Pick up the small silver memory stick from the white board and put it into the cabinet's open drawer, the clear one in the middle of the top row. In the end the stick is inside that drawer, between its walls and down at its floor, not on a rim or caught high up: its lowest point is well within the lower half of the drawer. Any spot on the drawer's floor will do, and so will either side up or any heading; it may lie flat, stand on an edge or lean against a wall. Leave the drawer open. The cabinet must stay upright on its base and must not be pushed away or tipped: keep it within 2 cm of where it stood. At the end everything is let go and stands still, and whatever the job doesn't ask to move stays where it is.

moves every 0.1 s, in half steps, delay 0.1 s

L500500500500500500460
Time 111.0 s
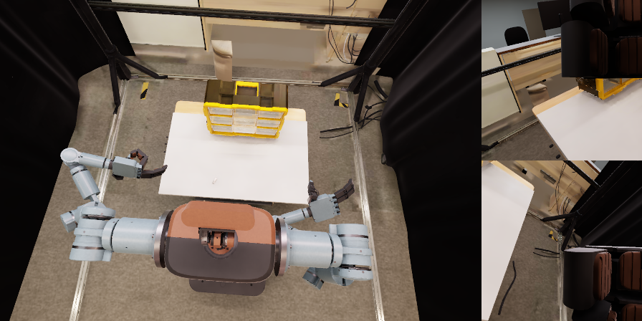C569 R599776317505563577400500506145e588771240 L391776352506538592600500494147e357760288

L504498498500502498460
L504498498500502498460
L502498500502500500460
L502498500502500500460
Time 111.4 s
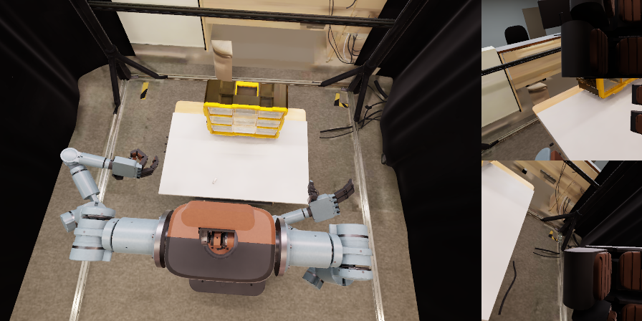C569 R599776317505563577400500506145e588771240 L391777352505538592600500494067e357760288

L504500498500502498464
L502500498500502500489
hold
hold
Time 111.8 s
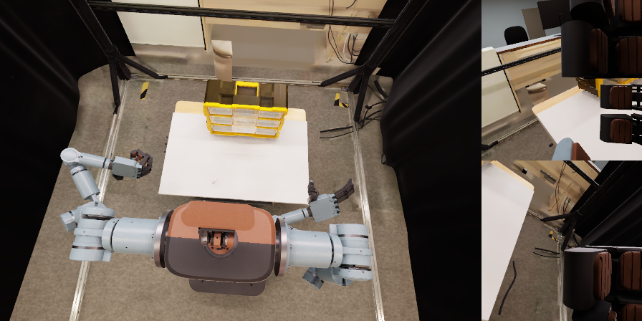C569 R599776317505563577400500506145e588771240 L391777351506538592600500494024e357761288

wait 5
L506506504496496498500e506502500
L523522512487490493500e518510501
L546544523477484486500e532516502
L572564527466478480500e548522500
L596582525454476477500e562524501
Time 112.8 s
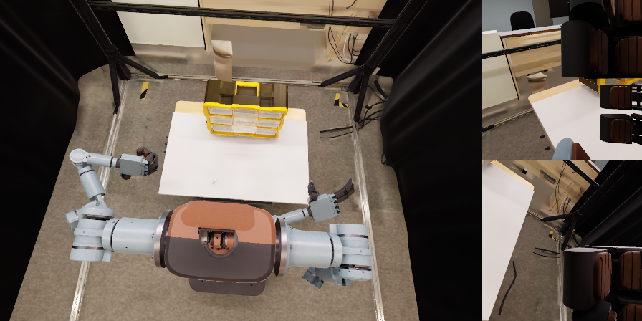C569 R599776317505563577400500506145e588771240 L398784355500550587600493504024e362763288

L621596515446476478500e572524503
L642604501443478482500e580522500
L659604484439482487500e584518500
L670598465439486491500e584512502
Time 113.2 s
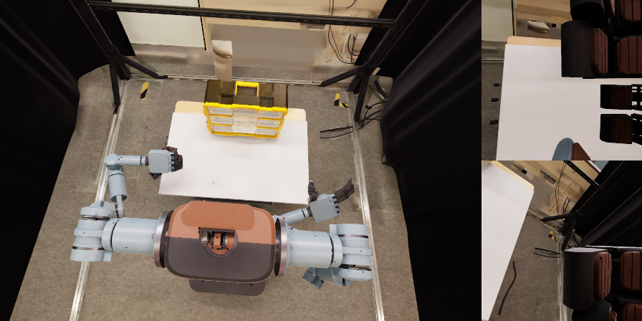C569 R599776317505563577400500506145e588771240 L425805357495581559595486528024e377768288

L671586449442490496500e584506500
L662572436448496502500e578500500
L643556433458500503500e568496501
L618542437466500505500e556494500
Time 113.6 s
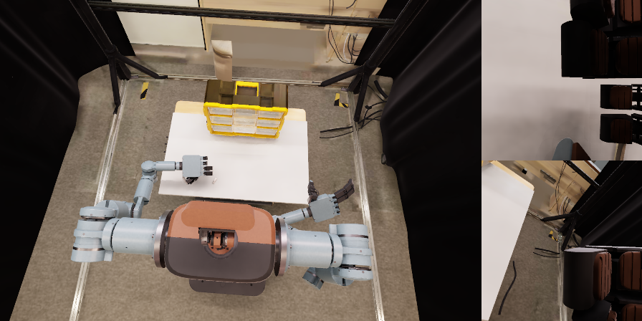C569 R599776317505563577400500506145e588771240 L459823346493598520592499538024e394769288

L586526449476502506500e542494499
L548514470486502505500e524496500
L517504491e508498499
L504500498
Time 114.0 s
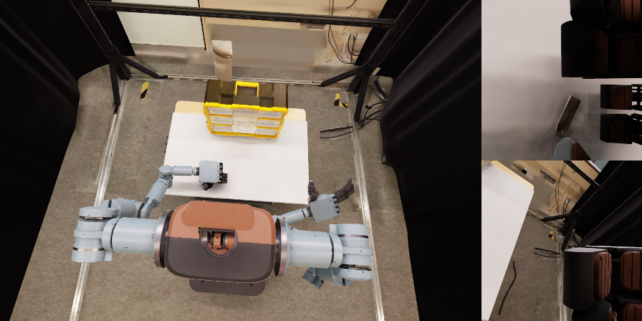C569 R599776317505563577400500506145e588771240 L474828337489599505593508537024e402768288

hold
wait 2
L484506505e493498509
L455512519e478492524
L448512524e474490528
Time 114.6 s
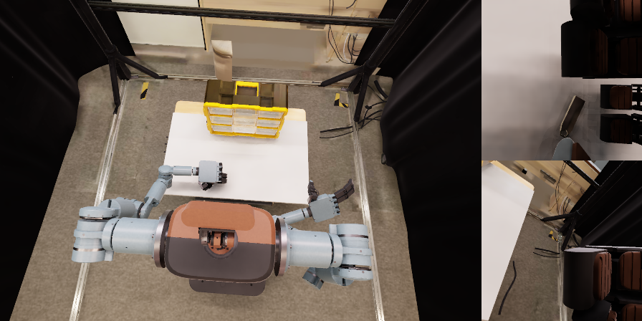C569 R599776317505563577400500506145e588771240 L472829338489599505593508537024e401768289

L471506514e485494515
L494502502
hold
hold
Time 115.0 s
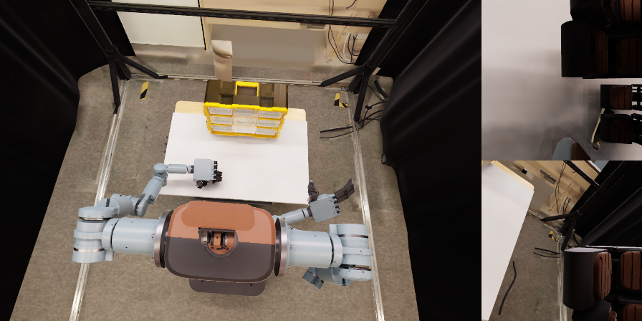C569 R599776317505563577400500506145e588771240 L467831340489599505592508537024e398767292

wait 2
L500502500
hold
L502504500
L502506498
hold
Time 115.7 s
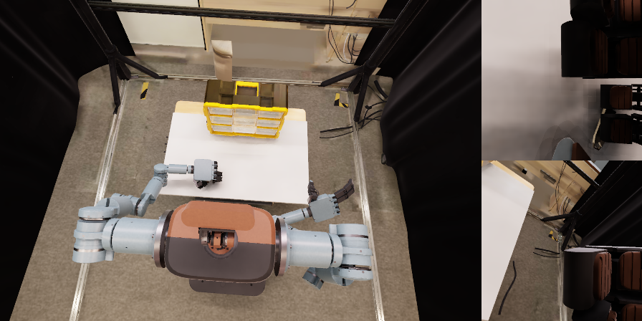C569 R599776317505563577400500506145e588771240 L467831340489599505592508537024e398767293

L500502500
L500504500
L500504500
L502504500
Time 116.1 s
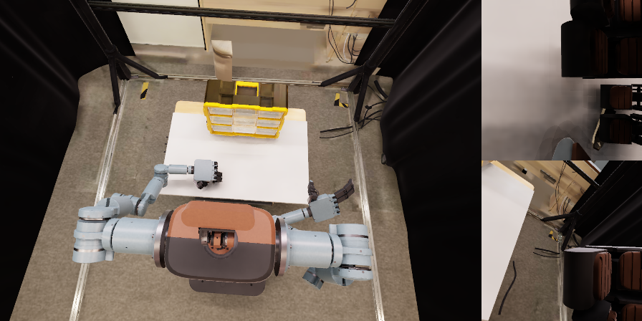C569 R599776317505563577400500506145e588771240 L467832340489599505593508537024e398766293

L502506500
hold
L500500500
hold
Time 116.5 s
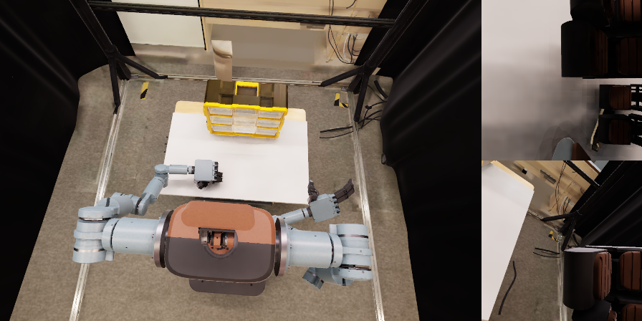C569 R599776317505563577400500506145e588771240 L467832340489599505593508537022e399766293

hold
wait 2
L500504500
L500510500
L500506498500484500500
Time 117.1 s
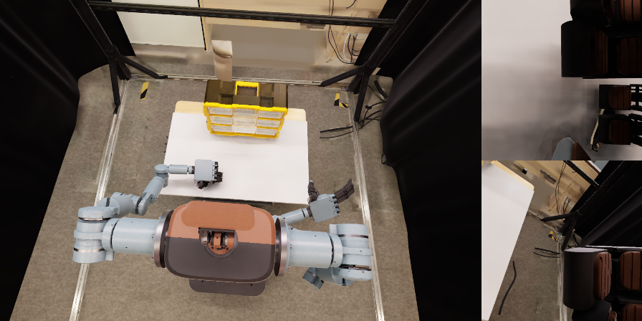C569 R599776317505563577400500506145e588771240 L468832340490599505593508537021e399767292

L498502496500470500500
L497508488500466500500
L499506490500466500500
L499504490500466500500
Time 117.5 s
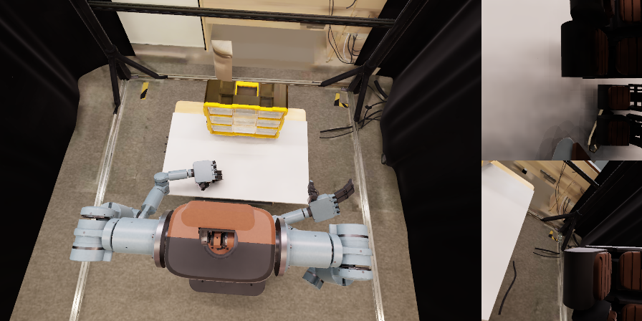C569 R599776317505563577400500506145e588771240 L468833340489599503583507556020e399771279

L499504490500466500500
L499506488498466500500
L499504490498466500500
L501504490498466500500
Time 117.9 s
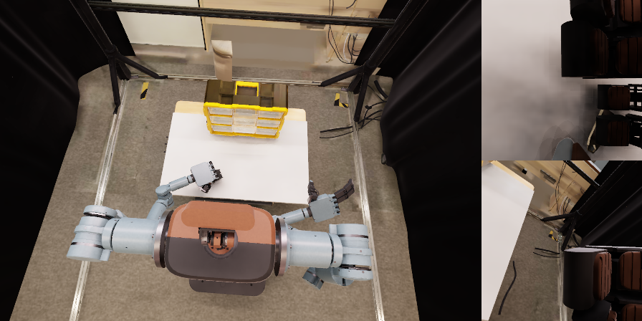C569 R599776317505563577400500506145e588771240 L468833339489599501566507575019e404772262

L501504490498464498500
L501502490498464498500
L503502490498466500500
L503502492498466500500
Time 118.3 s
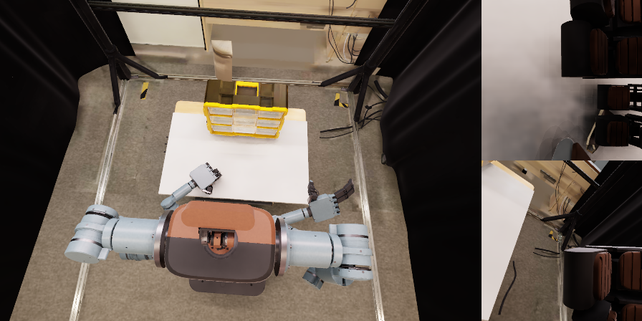C569 R599776317505563577400500506145e588771240 L468833338489599499544506589019e416769250

L503502492498464498500
L503502492498464498500
L503504490498464498500
L508500493498464496500
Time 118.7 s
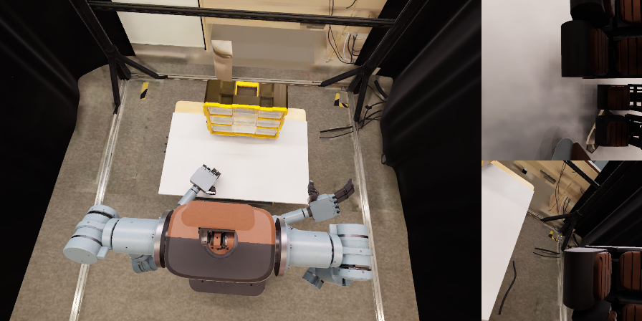C569 R599776317505563577400500506145e588771240 L468833338489599497520505598019e430760243

L506502494496464496500e550460500
L504490494496480496500e513482485
L506476496
L500454500502500500513
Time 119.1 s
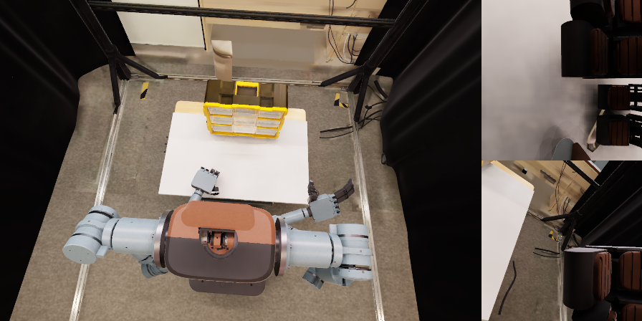C569 R599776317505563577400500506145e588771240 L468832336491599492501508600021e439753241

L500436500502500502511
L500460498500500502505e486496471
L498494498e483508487
hold
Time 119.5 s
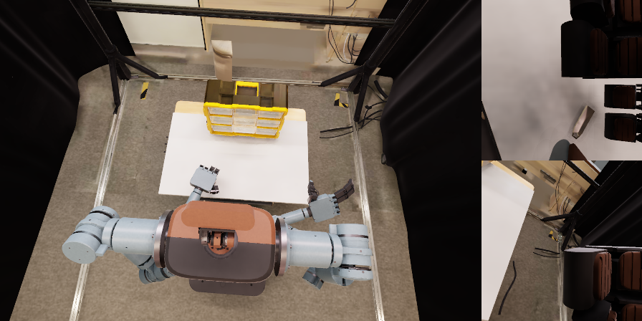C569 R599776317505563577400500506145e588771240 L468824336490599492501508600032e438751236

hold
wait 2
L506496504504504498500e494506502
L525486514514516497500e479522510
L546478521526532498500e459540521
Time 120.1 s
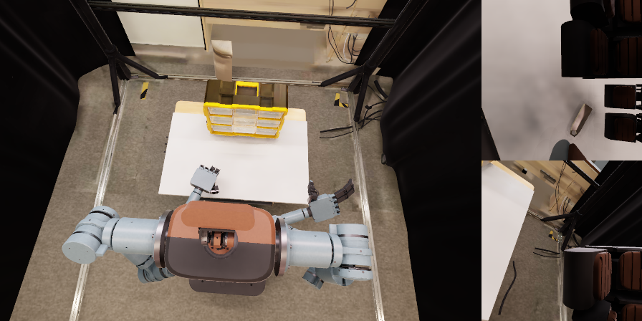C569 R599776317505563577400500506145e588771240 L470823337492600496504505600032e435753236

L556474520532546498500e442554534
L555478512534556497500e427562550
L542492501534562501500e417562566
L519510489529564506500e412554579
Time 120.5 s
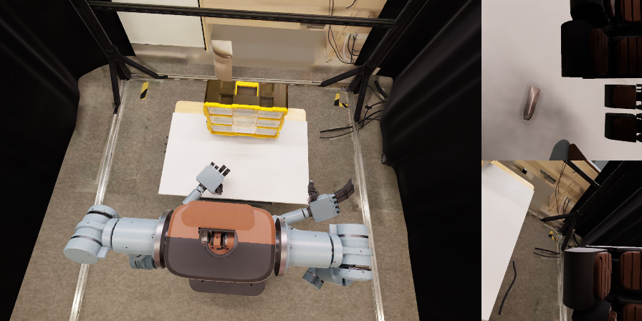C569 R599776317505563577400500506145e588771240 L481818339498598521539482590032e423764245

L491524485521562508500e410542587
L465532485515556513500e414530589
L447534490509548513500e426516580
L447528494503536512500e443506564
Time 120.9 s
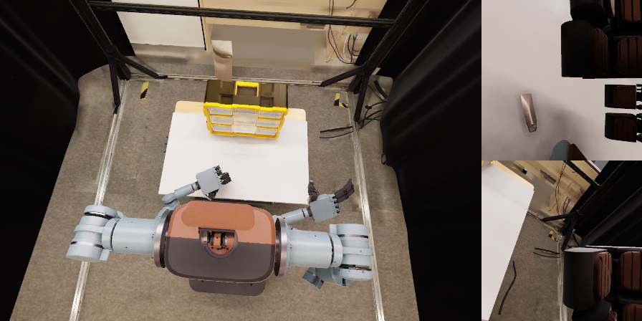C569 R599776317505563577400500506145e588771240 L479823335505594533575475561032e406772261

L462516501501518510500e467502537
L484506503500506504500e487500513
hold
hold
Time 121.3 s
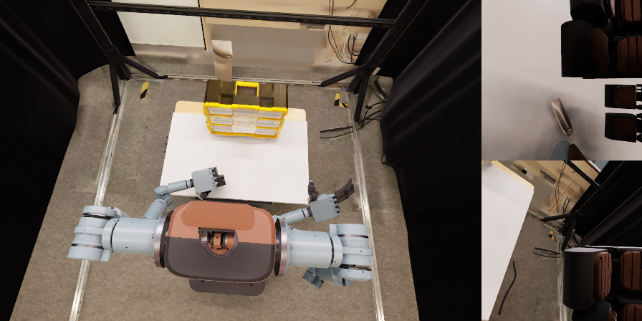C569 R599776317505563577400500506145e588771240 L473826335504594533583479552032e399773269

hold
hold
L495506510e501498510
L486518531500496500500e501496536
L479524548500494500500e500492552
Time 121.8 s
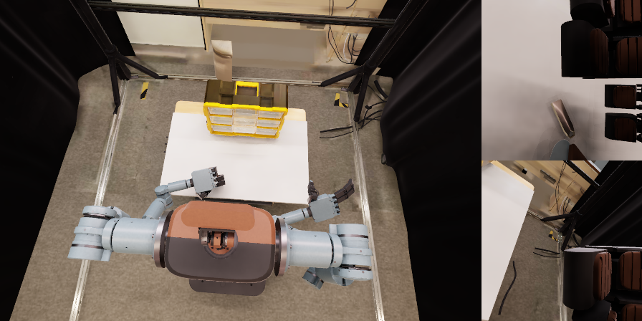C569 R599776317505563577400500506145e588771240 L472827336504594533583478552032e399773271

L481518542500494500500e501492544
L492506521e501496520
hold
hold
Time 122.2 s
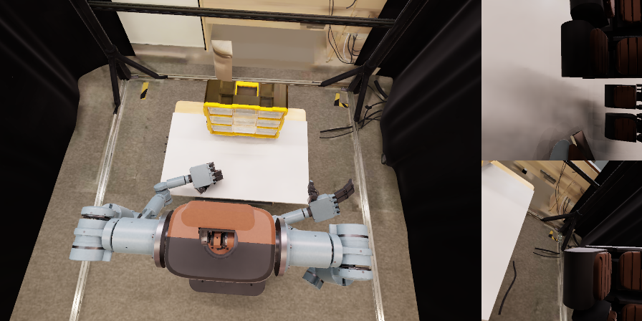C569 R599776317505563577400500506145e588771240 L469830343503594533581478554032e399771278

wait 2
L500502500
L500504500
hold
L500502500
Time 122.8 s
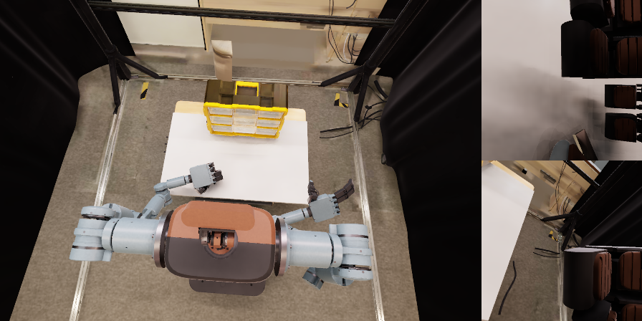C569 R599776317505563577400500506145e588771240 L469831343503594533581479554032e399771278

L500504500
hold
L500504500
L500506500
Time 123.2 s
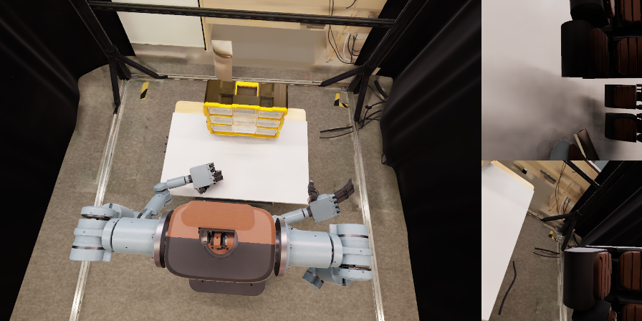C569 R599776317505563577400500506145e588771240 L469831343503594533581479554032e399771279

hold
L500502502
L500504500
hold
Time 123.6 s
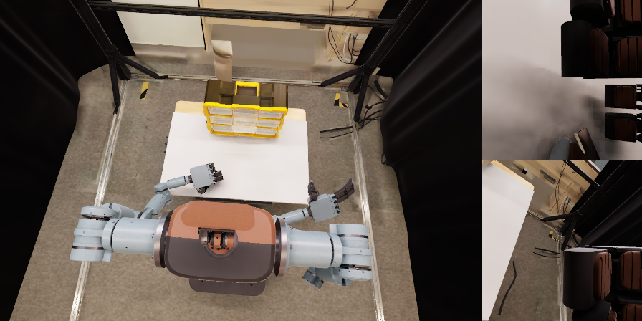C569 R599776317505563577400500506145e588771240 L469832343503594533581478554031e400771279

L500504500
L500506502
L500504502
L500500500
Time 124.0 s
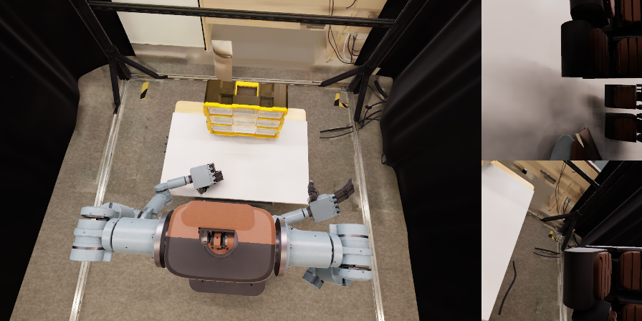C569 R599776317505563577400500506145e588771240 L469832343504594533581478554030e400771280

hold
hold
hold
L500504500500500500495
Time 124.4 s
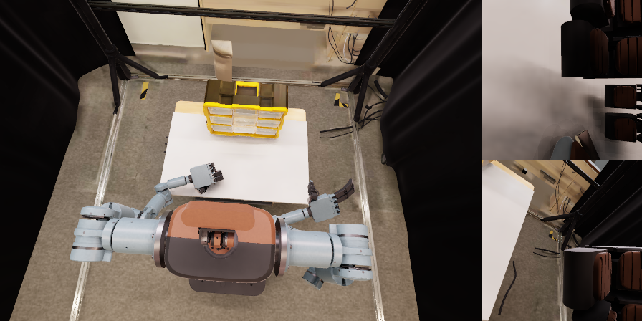C569 R599776317505563577400500506145e588771240 L469832343503594533581478554030e400771280

L500506500500500500495
L500506500500500500493
L500504500500500500495
L500504500500500500494
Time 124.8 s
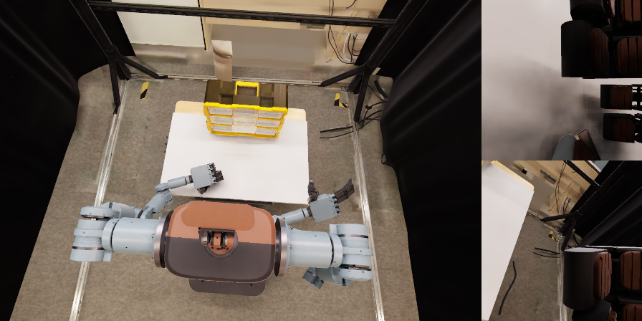C569 R599776317505563577400500506145e588771240 L470833343504594533581478554023e401770282

L498506500500500500495
L498504500500500500493
L500504500
hold
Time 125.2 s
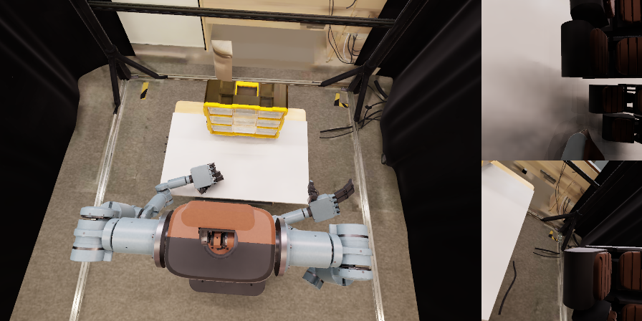C569 R599776317505563577400500506145e588771240 L470833343505594533581477554008e401770283

hold
L498500498
L500496500
L500484498
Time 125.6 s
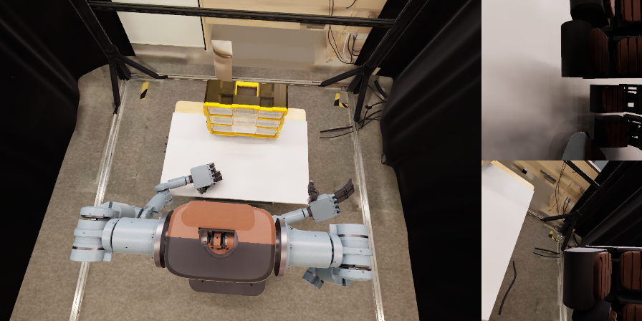C569 R599776317505563577400500506145e588771240 L469833343504594533581478554006e401770282

L500466500
L500448498
L500436498
L500462498
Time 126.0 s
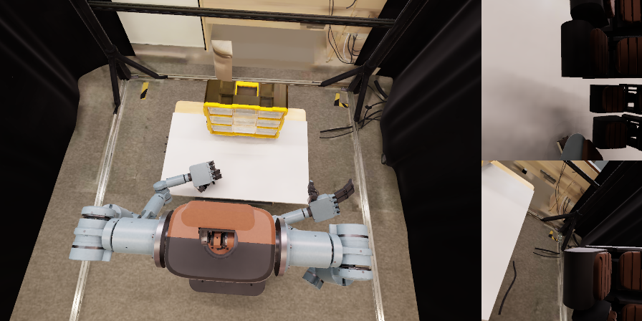C569 R599776317505563577400500506145e588771240 L469825343504594533581478555007e398772276

L498492500
hold
hold
hold
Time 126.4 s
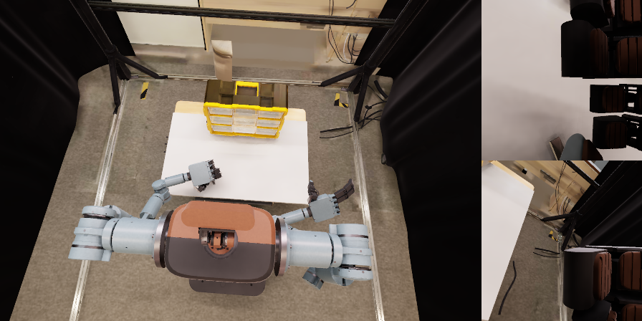C569 R599776317505563577400500506145e588771240 L469822343503594533581478554007e397773273

hold
L500506498500496500527
L498512498500494500527
L498512498498496500512
L496512500498496500500
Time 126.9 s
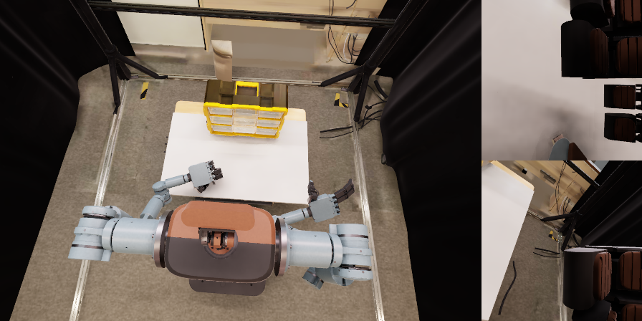C569 R599776317505563577400500506145e588771240 L469823343503594533580478556031e397773272

L496512498500496500500
L498510498500496500500
L500506500
L500506498500496500500
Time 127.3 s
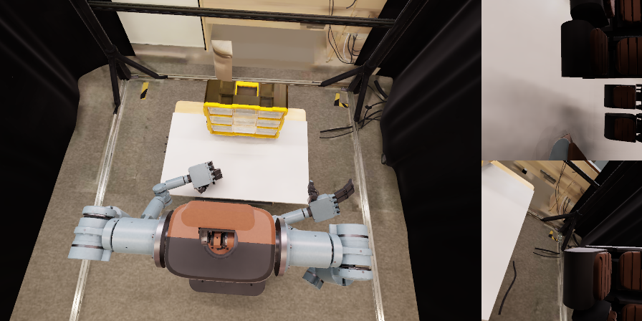C569 R599776317505563577400500506145e588771240 L468826343501594533578478558032e398773271

L498508498
L498508498
L498506500500498500500
L498504500
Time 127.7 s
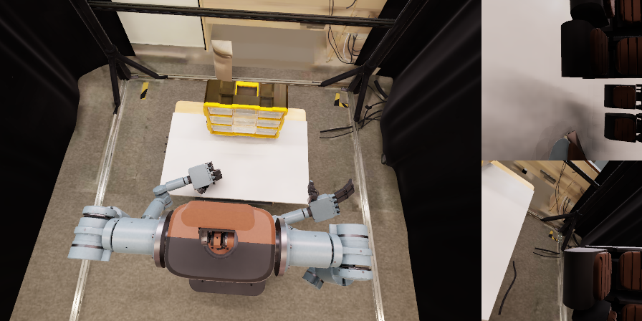C569 R599776317505563577400500506145e588771240 L468827343501594533577478560032e399773270

L500504500500496500500
L500504500
L500504498
L498504500
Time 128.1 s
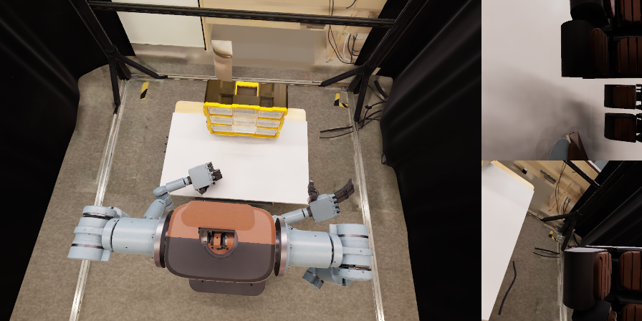C569 R599776317505563577400500506145e588771240 L468828342500594533576478561032e399773269

L498504500500498500500
L500504500
L500504500500498500500
L498504500
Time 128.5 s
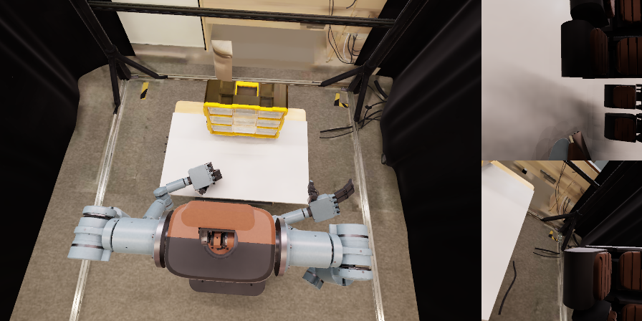C569 R599776317505563577400500506145e588771240 L468829343499594534575478562032e400773269

L500504498498498500500
L500504498
L500504500
hold
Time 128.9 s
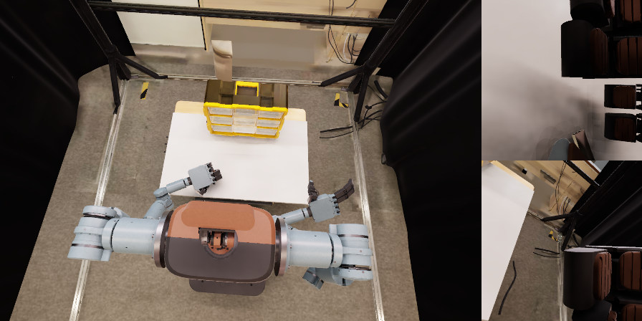C569 R599776317505563577400500506145e588771240 L467830342499594533575479563032e400773269

hold
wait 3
L502502500
L502504500
L502504502
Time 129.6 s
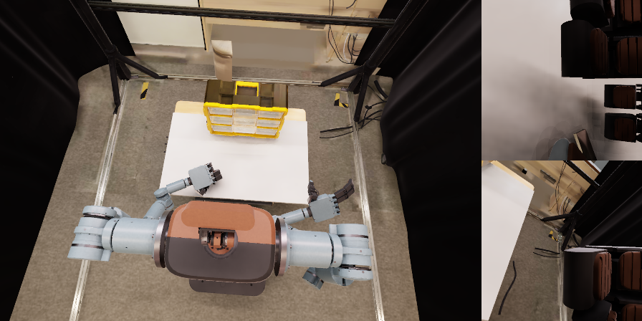C569 R599776317505563577400500506145e588771240 L467831342499594533575479563032e400773269

L502504502
hold
L502504500
L502504500
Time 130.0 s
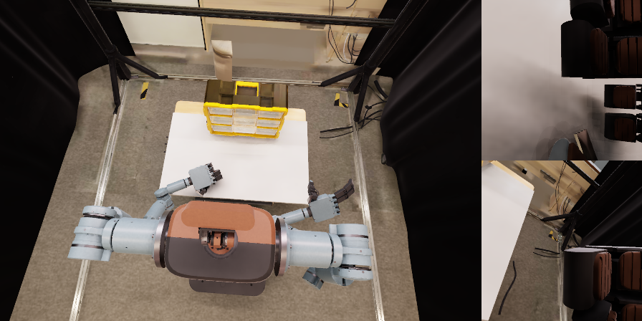C569 R599776317505563577400500506145e588771240 L468831342499595533575479563032e401773270

hold
L502504500
L502506502
hold
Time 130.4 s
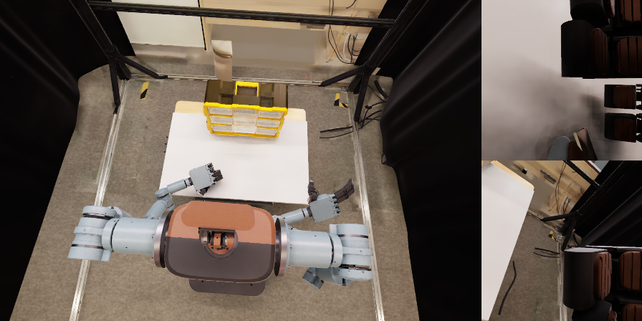C569 R599776317505563577400500506145e588771240 L468832342499595533575479563031e401773271

hold
L500504500
L500504500
L500500500
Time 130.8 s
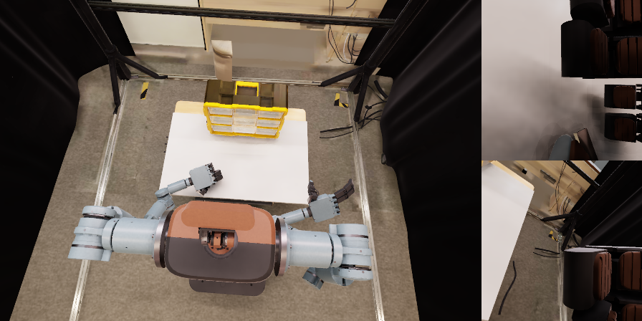C569 R599776317505563577400500506145e588771240 L468832342500595532575479563029e401772271

hold
hold
hold
L500502500500500500495
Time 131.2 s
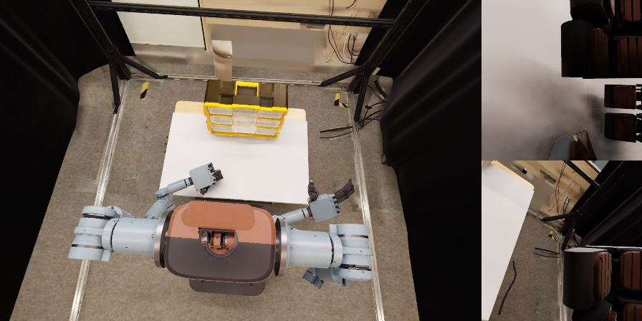C569 R599776317505563577400500506145e588771240 L468832343499595533575479563030e401772272

L500504500500500500495
L500504500
L500504500500500500495
L500506500500500500495
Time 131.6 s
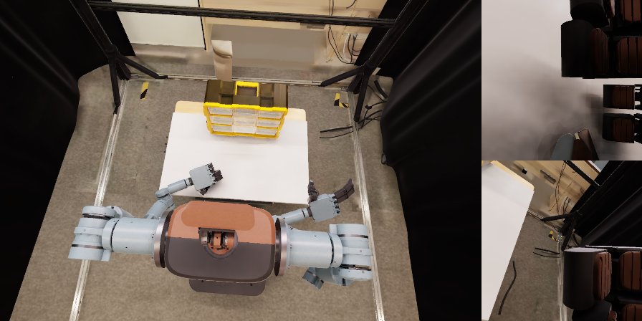C569 R599776317505563577400500506145e588771240 L469833343500594533575478563025e401772272

hold
L500502500500500500496
L500504500500500500495
hold
